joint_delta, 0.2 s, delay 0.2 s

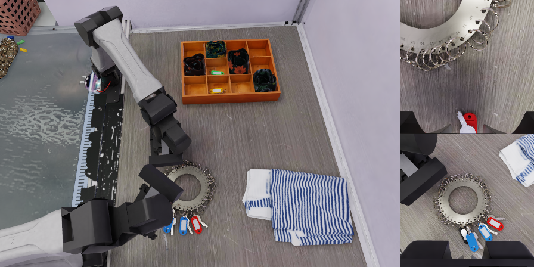R joints 11 56 51 -57 -20 -32, 191 -231 139, 37 42 -83, 74 -67 -1, 10. L joints -55 115 84 -59 0 32, 211 45 28, 0 1 -100, -100 -4 0, 45. Camera 291 -361 832, 3 45 -89, 100 -7 0

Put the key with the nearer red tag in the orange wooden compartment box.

R500500500500500500501 L500522489521502490499
